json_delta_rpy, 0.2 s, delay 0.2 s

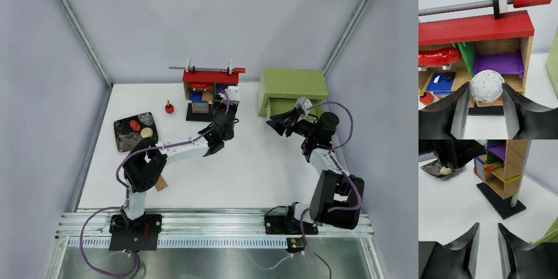R 345 -226 234, 54 84 0, 84 -54 -1, 26. L 431 -39 262, 100 -1 4, 0 -99 -14, 41. Camera -174 2 951, 51 1 -86, 1 -100 -1

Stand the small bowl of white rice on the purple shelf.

{"left": {"position": {"x": 0.4, "y": 0.3, "z": -0.1}, "grip": 0.00}}
